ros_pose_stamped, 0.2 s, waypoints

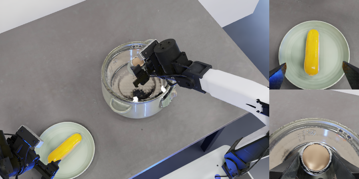R 392 -154 183, 75 28 -60, 35 -94 -1, 48. L 269 205 134, 27 -51 -81, -91 -41 -5, 87. Camera -77 96 995, 42 -21 -88, -45 -89 0
right_pose: {position: {x: 0.3923, y: -0.1541, z: 0.1833}, orientation: {x: -0.882, y: -0.156, z: -0.438, w: 0.081}}
right_gripper: {position: 0.0481}
left_pose: {position: {x: 0.2689, y: 0.2051, z: 0.1337}, orientation: {x: 0.796, y: -0.523, z: 0.268, w: 0.146}}
left_gripper: {position: 0.0871}

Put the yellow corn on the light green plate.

right_pose: {position: {x: 0.3926, y: -0.1549, z: 0.1795}, orientation: {x: -0.885, y: -0.160, z: -0.430, w: 0.082}}
right_gripper: {position: 0.0724}
left_pose: {position: {x: 0.2690, y: 0.2050, z: 0.1330}, orientation: {x: 0.794, y: -0.526, z: 0.266, w: 0.146}}
left_gripper: {position: 0.0878}
